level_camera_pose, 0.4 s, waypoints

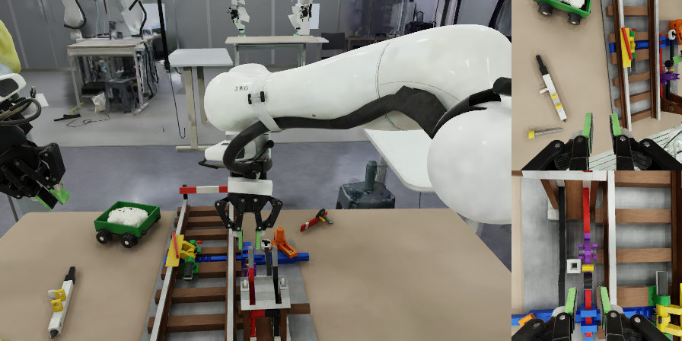R -18 457 624, 1 94 -35, -100 -1 -4, 25. L -345 317 561, 41 89 19, 91 -41 -2, 20. Camera 557, 0 43 90, 100 1 0
R496614406501594465400499496025 L414579390541589519591459498020

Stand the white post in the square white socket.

R496614406501593464400500496024 L414579390540589520591459498021
